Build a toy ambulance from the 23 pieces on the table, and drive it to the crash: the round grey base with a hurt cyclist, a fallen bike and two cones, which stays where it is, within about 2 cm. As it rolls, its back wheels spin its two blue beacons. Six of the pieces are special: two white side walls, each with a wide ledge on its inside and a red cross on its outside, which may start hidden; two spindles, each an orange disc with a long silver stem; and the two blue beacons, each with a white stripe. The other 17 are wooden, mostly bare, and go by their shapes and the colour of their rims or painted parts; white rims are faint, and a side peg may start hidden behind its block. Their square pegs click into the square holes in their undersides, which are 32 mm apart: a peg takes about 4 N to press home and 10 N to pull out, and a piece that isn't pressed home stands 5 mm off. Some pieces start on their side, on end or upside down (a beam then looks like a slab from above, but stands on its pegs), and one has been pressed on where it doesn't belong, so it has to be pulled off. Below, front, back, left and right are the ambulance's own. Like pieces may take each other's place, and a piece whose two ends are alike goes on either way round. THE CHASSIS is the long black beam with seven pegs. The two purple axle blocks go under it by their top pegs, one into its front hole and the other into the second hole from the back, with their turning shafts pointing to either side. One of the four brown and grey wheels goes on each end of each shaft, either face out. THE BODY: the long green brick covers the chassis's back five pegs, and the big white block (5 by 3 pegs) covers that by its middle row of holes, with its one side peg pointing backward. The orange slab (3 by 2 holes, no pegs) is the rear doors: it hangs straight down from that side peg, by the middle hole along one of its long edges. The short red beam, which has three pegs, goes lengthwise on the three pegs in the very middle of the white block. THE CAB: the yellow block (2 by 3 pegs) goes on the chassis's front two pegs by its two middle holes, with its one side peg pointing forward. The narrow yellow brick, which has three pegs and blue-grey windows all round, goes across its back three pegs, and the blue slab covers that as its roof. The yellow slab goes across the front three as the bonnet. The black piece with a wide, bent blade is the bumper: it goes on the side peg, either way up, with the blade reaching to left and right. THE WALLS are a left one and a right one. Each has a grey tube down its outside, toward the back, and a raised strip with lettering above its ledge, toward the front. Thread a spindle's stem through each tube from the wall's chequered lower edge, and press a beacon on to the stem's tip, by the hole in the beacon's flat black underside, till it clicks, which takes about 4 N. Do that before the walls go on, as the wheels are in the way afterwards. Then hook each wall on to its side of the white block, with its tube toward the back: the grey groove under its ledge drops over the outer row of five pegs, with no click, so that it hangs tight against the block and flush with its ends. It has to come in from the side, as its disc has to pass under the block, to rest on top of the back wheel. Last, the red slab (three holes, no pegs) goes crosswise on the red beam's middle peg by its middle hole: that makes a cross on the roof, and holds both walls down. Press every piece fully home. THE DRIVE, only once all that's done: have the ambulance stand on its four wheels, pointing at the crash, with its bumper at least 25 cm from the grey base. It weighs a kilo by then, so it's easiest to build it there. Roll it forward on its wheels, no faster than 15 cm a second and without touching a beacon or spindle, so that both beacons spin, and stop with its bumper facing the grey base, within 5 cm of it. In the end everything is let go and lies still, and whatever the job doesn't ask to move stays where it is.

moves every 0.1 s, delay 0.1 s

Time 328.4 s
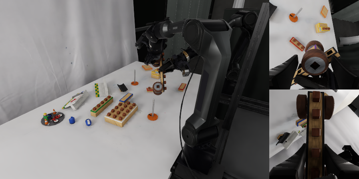C528 R534582449415544472488431428031 L530565457514568572558435550068

R499501502
R499501502
L499491491
L497483482
L500480469497498499500
L505480459493496498500
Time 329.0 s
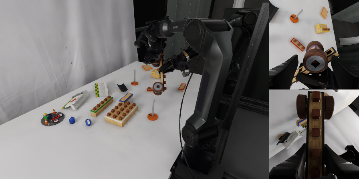C528 R534583450415545472488432428031 L528561454513567573558435549068

L506489466493496498500
L509501465489493497500
L511510463486490497500
R497500502495505498490 L510512457484485496500
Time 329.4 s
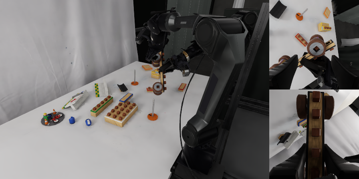C528 R534583450415545473487432428031 L529557445510571569553437557068

R496501504490509495490 L509511455484483497500
R494502507485514493490 L505510455485481499500
R494503508483516492490 L502510456486480500500
R494506508482516492490 L499508457487479501500
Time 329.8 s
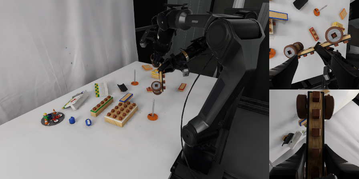C528 R534583451414546477478427436031 L531560432499581559539446575068

R495507508482517492490 L496507457489479502500
R495508507481516491490 L493504458491478503500
R496508507481517491490 L490503459492478504500
R497508506481516492490 L488500461494477504500
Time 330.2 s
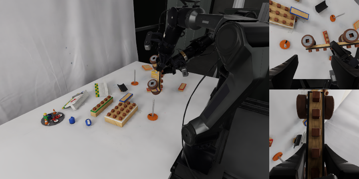C528 R532585454415551484459419459031 L530560419483586548519455587068

R498508505483516492490 L486499462496477505500
R498508504482517492490 L490499472497484504500
R498508504482517492490 L494500483498491503500
R499509503482517492490 L498502491498497502500
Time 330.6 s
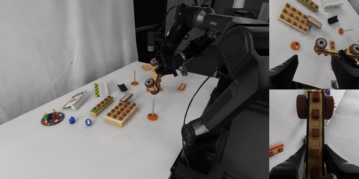C528 R532588456417555490447417482031 L526559411472586542504457590068

R499509503482516492490 L500502493
R500509503482516492490 L500502494
R500509503482516491490 L500501494
R501509500482516492490 L500502495
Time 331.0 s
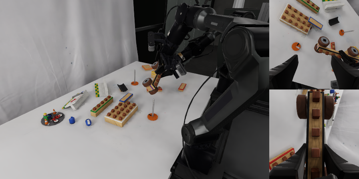C528 R533591456421561493438422507031 L526560410471586541504458591068

R501509498482516492490 L500501497
R501509498482516492490
R502509498482517492490
R502509497483517492490
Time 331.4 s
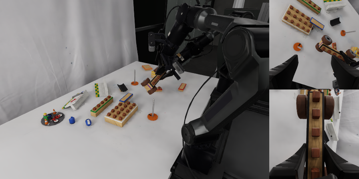C528 R534594456426567494435431532031 L526560409470587540504459591068

R503510497483518492490
R503510496484517492490
R504510496484516492490
R504509495484516491490
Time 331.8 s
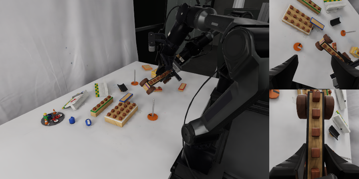C528 R536596455431572496438443553031 L526560409470587540504459591068

R504509494483516491490
R505509493483517491490
R506510493484517491490
R506510492484517491490
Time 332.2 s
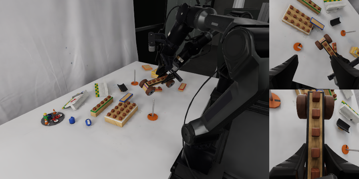C528 R538599452438578494446462575031 L526560409470587540504459591068

R506510491484517490490
R506509490483517490490
R507509489483516490490
R508510488484516490490
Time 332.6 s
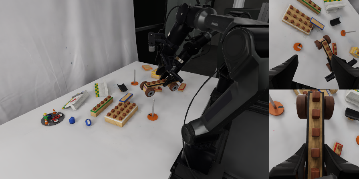C528 R540602449444583491458481589031 L526560409470587540504459591068

R508511487484516489490
R506515491489512492490
R503517495494507495490
R501517498497504498490
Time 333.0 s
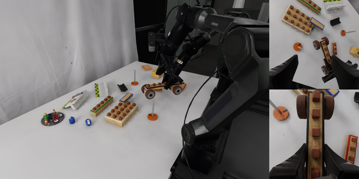C528 R542604445450586487469496595031 L526560409470587540504459591068

R501516500
R502515500
R502514500
R502514500500501499490
